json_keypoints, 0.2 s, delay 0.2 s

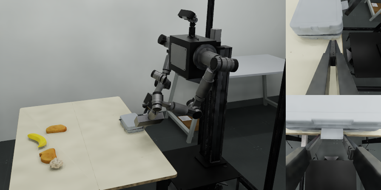R 321 -21 34, 47 0 -88, 1 -100 0, 39. L 368 115 48, -1 -71 -71, -100 1 1, 0. Camera 939 1679 872, -32 -88 -34, -94 34 0
{"right": {"points": [265.1, -21.0, 139.8, 321.1, 8.6, 33.7, 321.6, -50.1, 33.8]}, "left": {"points": [369.3, 200.1, 132.8, 357.7, 115.4, 48.1, 377.7, 115.2, 47.9]}}

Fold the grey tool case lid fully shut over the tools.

{"right": {"points": [265.3, -20.7, 136.4, 321.1, 15.9, 30.3, 321.5, -56.5, 30.2]}, "left": {"points": [369.1, 200.2, 133.1, 357.6, 115.4, 48.3, 377.6, 115.3, 48.1]}}
